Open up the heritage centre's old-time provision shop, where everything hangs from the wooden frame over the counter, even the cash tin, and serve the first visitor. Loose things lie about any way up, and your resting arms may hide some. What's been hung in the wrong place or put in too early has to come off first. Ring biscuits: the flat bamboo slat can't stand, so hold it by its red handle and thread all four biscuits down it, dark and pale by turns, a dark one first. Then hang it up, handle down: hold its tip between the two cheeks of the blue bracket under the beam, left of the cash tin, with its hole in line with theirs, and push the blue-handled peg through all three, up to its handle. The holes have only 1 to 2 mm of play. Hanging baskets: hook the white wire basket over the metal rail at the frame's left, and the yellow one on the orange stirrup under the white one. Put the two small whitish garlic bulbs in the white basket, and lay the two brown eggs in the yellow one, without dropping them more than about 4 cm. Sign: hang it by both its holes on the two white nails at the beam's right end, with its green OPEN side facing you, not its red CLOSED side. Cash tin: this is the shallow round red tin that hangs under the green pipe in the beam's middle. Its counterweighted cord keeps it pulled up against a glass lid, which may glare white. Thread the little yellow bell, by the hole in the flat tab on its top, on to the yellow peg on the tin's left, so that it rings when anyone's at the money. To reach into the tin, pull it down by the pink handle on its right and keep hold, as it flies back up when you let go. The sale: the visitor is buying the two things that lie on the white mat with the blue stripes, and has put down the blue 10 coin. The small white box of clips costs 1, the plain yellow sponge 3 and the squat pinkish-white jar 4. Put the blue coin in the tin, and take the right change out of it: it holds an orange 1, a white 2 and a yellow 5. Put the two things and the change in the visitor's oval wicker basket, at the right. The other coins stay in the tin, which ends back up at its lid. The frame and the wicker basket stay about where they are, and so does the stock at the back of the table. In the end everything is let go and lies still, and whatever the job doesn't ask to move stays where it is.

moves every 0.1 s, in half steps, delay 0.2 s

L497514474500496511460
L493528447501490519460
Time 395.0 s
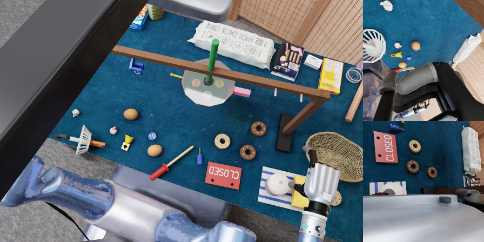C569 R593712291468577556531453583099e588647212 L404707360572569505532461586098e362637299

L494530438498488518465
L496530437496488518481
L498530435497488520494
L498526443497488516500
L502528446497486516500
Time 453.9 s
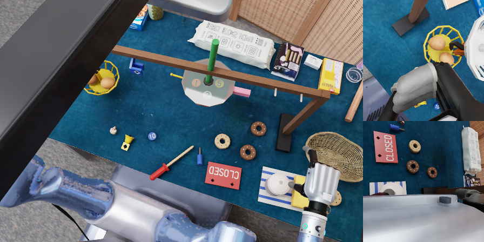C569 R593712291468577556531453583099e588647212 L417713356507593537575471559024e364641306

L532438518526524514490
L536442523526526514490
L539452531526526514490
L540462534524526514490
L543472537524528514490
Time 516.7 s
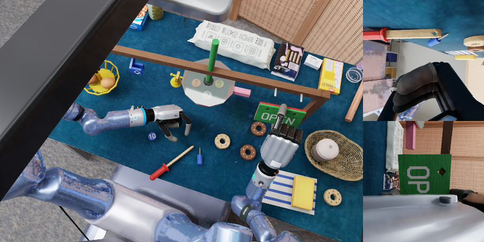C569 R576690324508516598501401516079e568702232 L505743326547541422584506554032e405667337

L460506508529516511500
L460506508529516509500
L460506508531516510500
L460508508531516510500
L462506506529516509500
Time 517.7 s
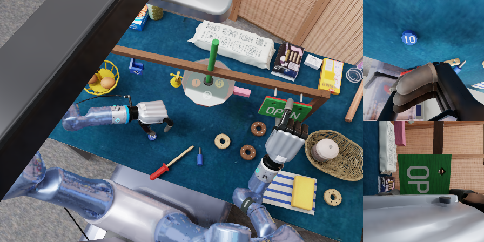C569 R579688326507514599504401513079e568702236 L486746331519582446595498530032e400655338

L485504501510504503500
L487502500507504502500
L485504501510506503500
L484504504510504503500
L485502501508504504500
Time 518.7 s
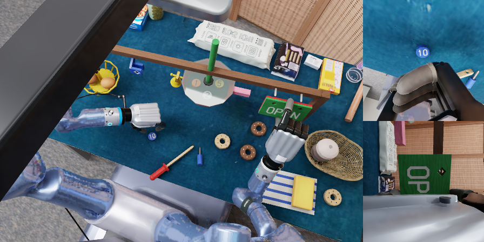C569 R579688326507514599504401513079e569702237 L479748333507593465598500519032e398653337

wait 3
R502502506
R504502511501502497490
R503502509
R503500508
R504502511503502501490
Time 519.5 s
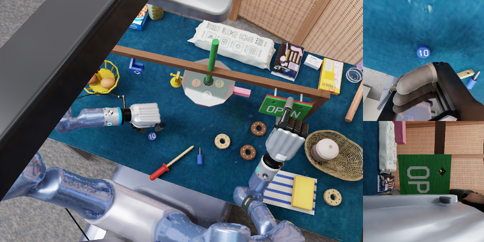C569 R579689327508514599503401513079e569702238 L478748333507593465598500518032e398652337

R503502514
R503502514
R505502513
R503502514
R503502514
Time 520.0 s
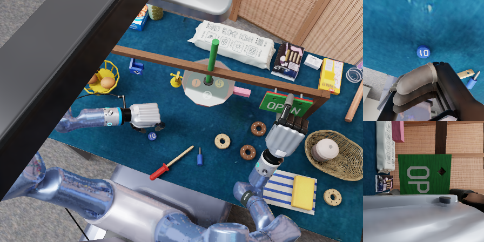C569 R580689330509513599503401512079e567703242 L478748333507593465598500518032e398652337

R504502516
R504504516
R503504514
R503502508
hold
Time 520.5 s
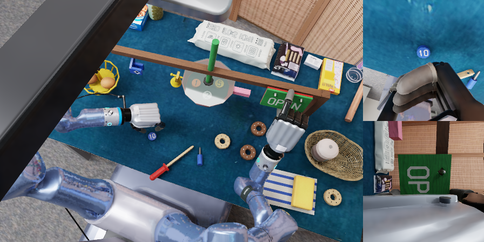C569 R581690334509512599503401512079e566703245 L478748333507593465598500518032e398652337

hold
hold
R501500502500500500525 L500502500500500500515
R500500500500500500525 L499504503498500501514
R497488474499500503519 L499504503498500501508
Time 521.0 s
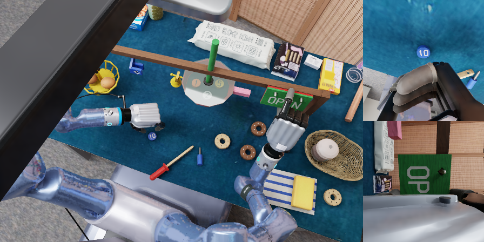C569 R581690334509512599503401512079e566703245 L478748333507593465598500518035e398653337

R493474447499498503505 L499504503
R493470434
R495482457
R482494485497486510500 L499504498497500499500
R470498498497474520500 L500506500
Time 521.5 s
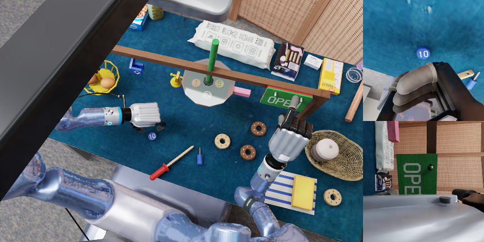C569 R580685325508512599504401512090e571700236 L478748334507593464598500518043e398653337

R467500502496470525460 L497508503
R468502501494472524460 L497506503498498501500
R468502501494472524474 L499504503
R468500501494472524492 L499504503497500499500
R470500500492472524500 L499506503
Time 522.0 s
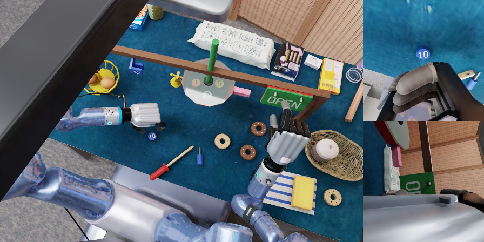C569 R573684324483514598519403517053e574697230 L478749334507593463598500518043e398653337

R471500498492472524500 L498506505498500501500
R473502495492472524500 L499506503
R475502494491472527500 L499506503
R476502494489474528500 L498506501498500501500
R476504494488476526500 L498504501
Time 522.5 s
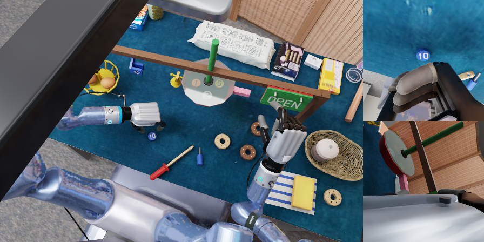C569 R565683324457512590533410528046e578692226 L478750334508592461598500518043e399654337

R478508493488476526500 L499506503498500501500
R480510492489476528500 L501506502
R484514491489476528500 L499506503498500501500
R484518491488476526500 L498504501
R486524492486476526500 L499506503497500499500
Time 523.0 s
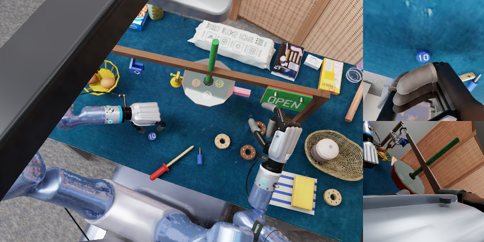C569 R559684322433504574547425546046e582684223 L478751335508591460598500518043e399655337

R488528491486476526500 L498506501
R492538495484478525500 L497504503
R493546498484478525500 L499504503
R497558503484476525500 L501504502497498499500
R498566507485476523500 L499504503
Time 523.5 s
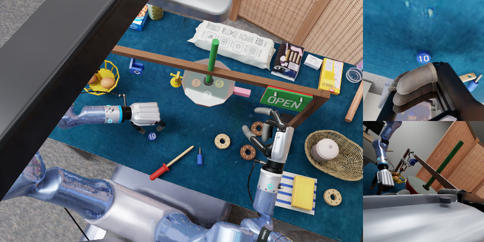C569 R556690320419492558551444565046e585679223 L478752335508591458598500518043e400655337

R500570513486478520500 L497504503498500501500
R501572515486480520500 L499504503
R500558513488484513500 L499504503
R501556519489486510500 L500504500498500501500
R503562525488484515500 L500504500
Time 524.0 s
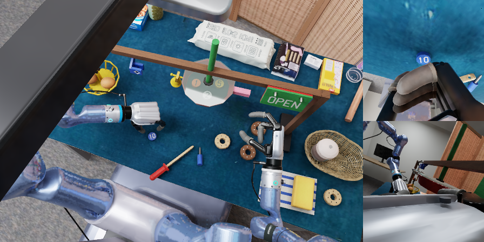C569 R557706322412480543547463580046e585681229 L478753335508590457598500518043e400656337

R503566526488482515500 L499504503
R503558537487482516500 L498504501497500499500
R503552548485480516500 L499504503
R501538538490486512500 L499504503
R497508546488486515500 L499504503
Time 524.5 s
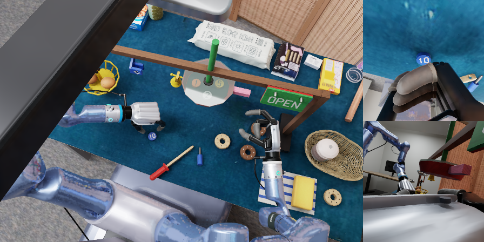C569 R559720330410470531538479590046e582686240 L478754335508589455598500518043e400656338

R495486555487484522500
R499484543492488514500 L499502503498498501500
R500484528493492509500 L500502500
R496478523495494508500 L499504503
R497474520497496510500
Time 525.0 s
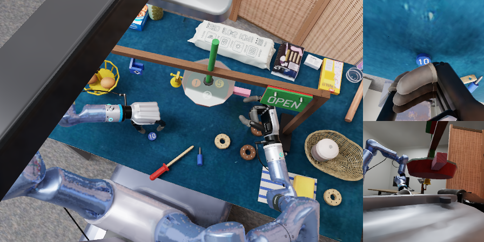C569 R559720342412458524530493595046e581685251 L478754335508589455598500518043e401657338

R498480518497496510500
R499484515496498506500
R500488511497498503500
R501488508499498504500
R501490508 L500502500497500499500
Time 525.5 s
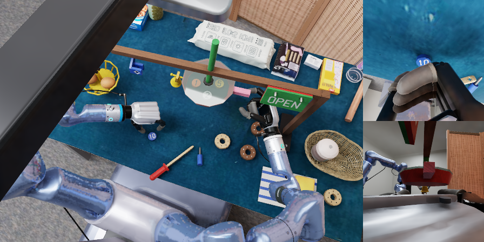C569 R558715346415453522526498596046e582681254 L478755336509589455598500519043e401657338

R499490509499498503500
R499490509497498503500
R500492506
R501496504
hold
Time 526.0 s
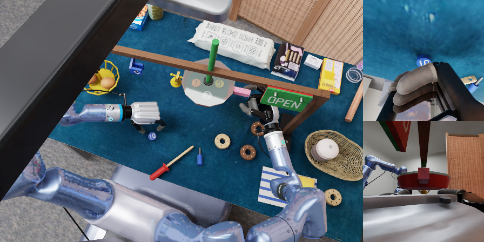C569 R558712348416450521525500597046e583679255 L478755336509588454598500519043e401658338

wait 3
L501514496
L502526493
L498520494
L499518498
L501520496
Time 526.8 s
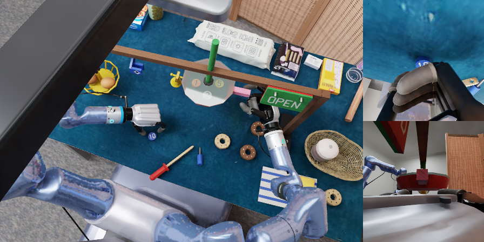C569 R558712349416450522525500597046e583679255 L478758335509588453598500519043e401661337

L500520494
L497512499
L498510501
L499512498
L501514496
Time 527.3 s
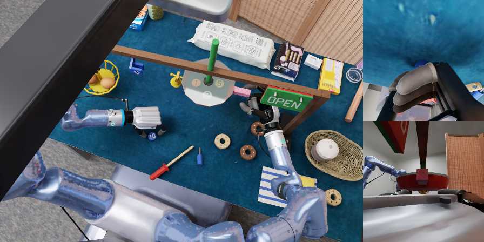C569 R558712349416450522525500597046e583679255 L478762334509588454598500519044e402664337

L499514496
L499514498
L500508500
hold
hold
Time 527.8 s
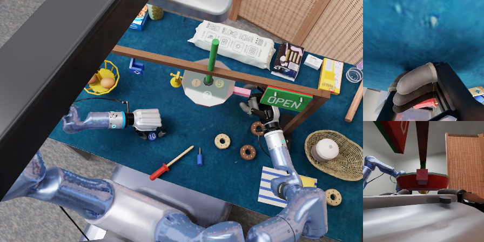C569 R558712349416450522525500597046e583679255 L478765333509588454598500519044e402667336

L498500501500500500460
L498500501500500500460
L498500501500500500475
L498500501500500500475
L498500501500500500475
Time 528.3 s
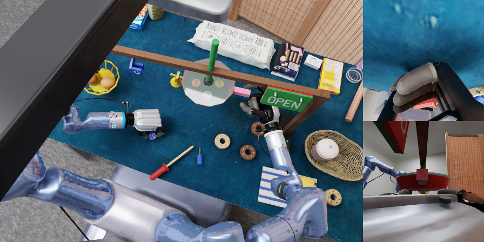C569 R558712349416450522525500597046e583679255 L478765333509588454598500519031e402667336

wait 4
R497492499 L500470500
R496482499 L500440500
R498482501 L504440499
R498484501 L506442494
R496484499 L503442497
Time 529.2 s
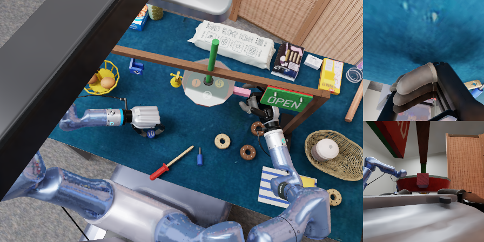C569 R557710349416450521525500597046e584677255 L478760334509588454598500519031e401662337

R498484501501500502500 L506442498
R500492500 L502468495
R498494501 L502474495
R498492501 L501472497
R500492500 L502470499
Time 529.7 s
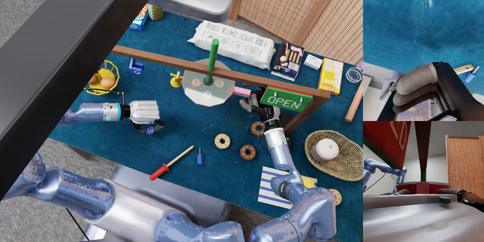C569 R556706349416450521525500597046e585674254 L478747333509588454598500519031e399650337

R498494501 L503476497
R498494501 L502482499
R498494501 L502484499
R500496500 L502486499
R498496501 L503484497
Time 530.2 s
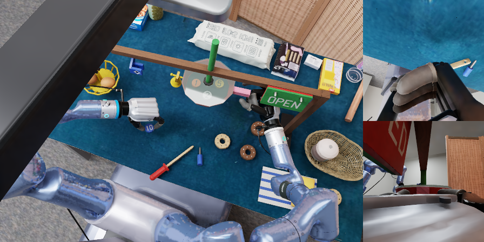C569 R556704349416450521525500597046e586672254 L478741333509588454598500519031e398645337

R498496501 L501484497
L502488499
R500498500500500500460 L502494499
R500500500500500500460
R500500500500500500488
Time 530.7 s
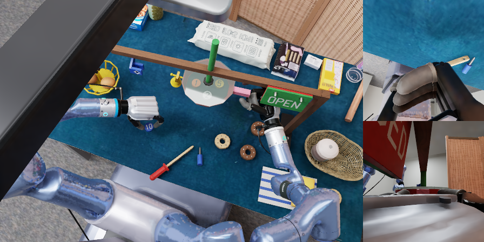C569 R556704349416450521525500597031e586672254 L478738333509588454598500519031e398642336

R500500500500500500488
R500500500500500500488
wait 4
R500530500497500491490
R500560500496500482490
R500580500494500477490
R500554500495500485490
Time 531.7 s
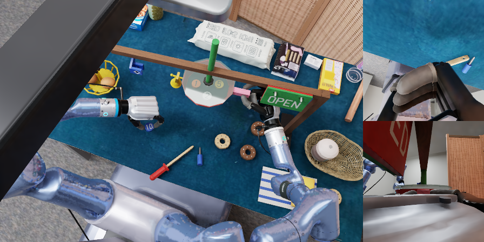C569 R556706349415452522525500597017e586673254 L478738333509588454598500519031e398641336

R500552500493500481490
R500568500492500473490
R500566500491500476490
R500566500490500474490
R498574501491500469490
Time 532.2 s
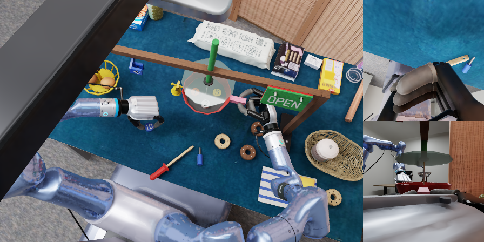C569 R556721349408470523525499597017e583678256 L478738333509588454598500519031e398641336

R498566501491500476490
R498564501491500476490
R498566501492500473490
R498562501492500477490
R498536501495500487490
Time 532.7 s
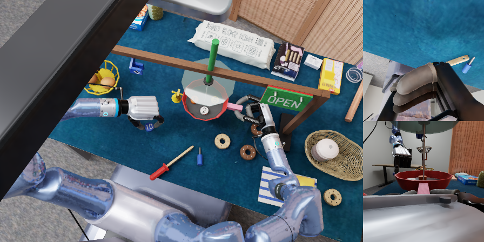C569 R556737349403494525525499597017e581681256 L478738333509588454598500519031e398641336

R498528501496500489490
R498532501496500489490
R498532501496500489490
R498526501497498491490
R498520501497498492490
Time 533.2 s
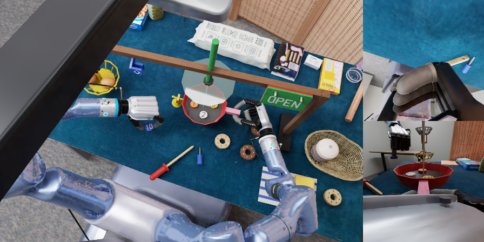C569 R556746349403507525525500597017e579684257 L478738333509588454598500519031e398641336

R498520501497500492490
R498518501497500492490
R498518501498500494490
R498518501498500494490
R498512501
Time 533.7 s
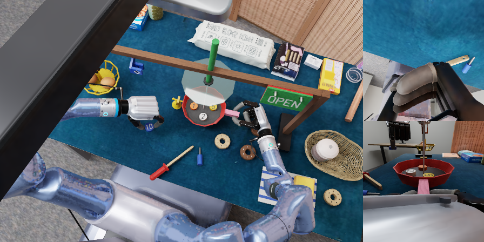C569 R556750349404514524525500597017e578685258 L478738333509588454598500519031e398641336

R498506501
R498504501
R498504501
R498504501
R498504501
R498504501
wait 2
L525504516500492500490
L550506533499484498490
L564502534499482496490
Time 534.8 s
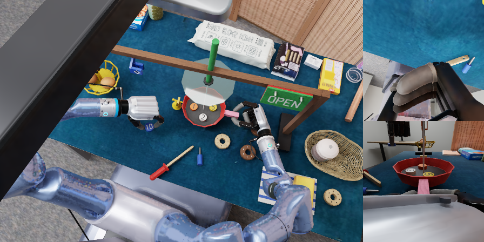C569 R556752349404516525525500597017e578686258 L479738334509588454598500520031e399642337

L540502522499490498490
L542500521499490498490
L551502535498484501490
L564498536499484498490
L542498523502490499490
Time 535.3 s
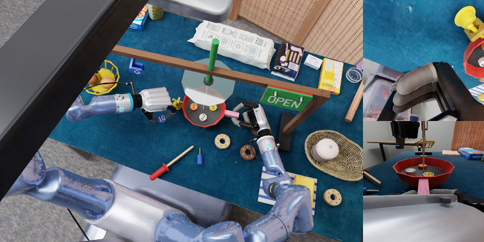C569 R556752349404516525525500597017e578686258 L489739341515588455595500532031e405646339

L541498524502490499490
L552498537501486497490
L564496541503486497490
L540496528504492499490
L542498527504494499490
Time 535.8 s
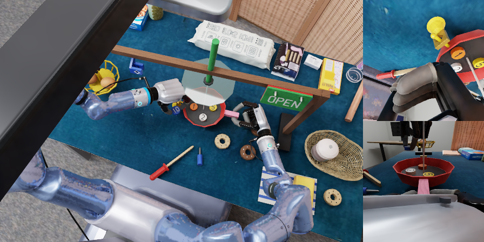C569 R556752349404516525525500597017e578686258 L503739350522588458589499545031e418648341

L552504538502490499490
L564502542501490497490
L540500528502494499490
L539506526500494500490
L549514529497492503490
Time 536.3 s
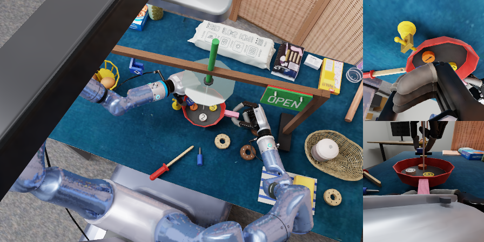C569 R556752349404516525525500597017e578686258 L515739359526588461585498552031e429650341

L553512530499492503490
L538504522
L524512508
L519522499
L517526494
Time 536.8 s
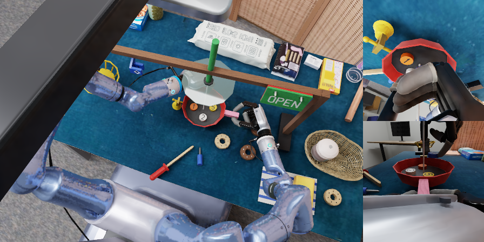C569 R556752349404516525525500597017e578686258 L525741364527588462583500556031e439652339

L514522497
L511516500
L506510500
L506508498
L508510497
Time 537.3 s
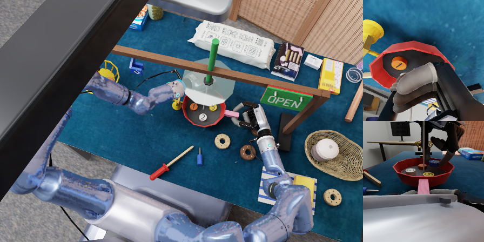C569 R556752349404516524525500597017e578686258 L528746364527588462582500557031e442657337

L509512495
L509512497
L509512497
L506506498500500500516
L502502499500500500516
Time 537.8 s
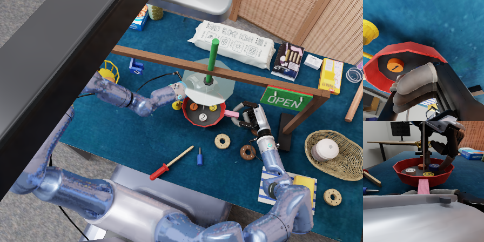C569 R556752349404516524525500597017e578686258 L530749364527588462582500557031e444659336

L500502500500500500511
hold
hold
hold
hold
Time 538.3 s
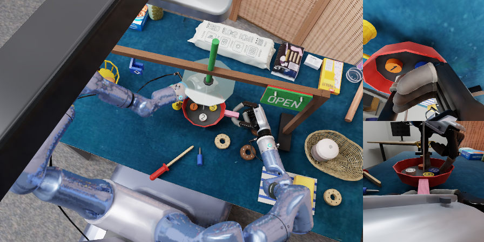C569 R556752349404516524525500597017e578686258 L530749363527588462582500557034e444659336

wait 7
L470462507499496498500
L442426510499492498500
L431438504499480498506
L432474476497474499506
L445494467496480499500
L455492463501478504500
L457496458503474509500
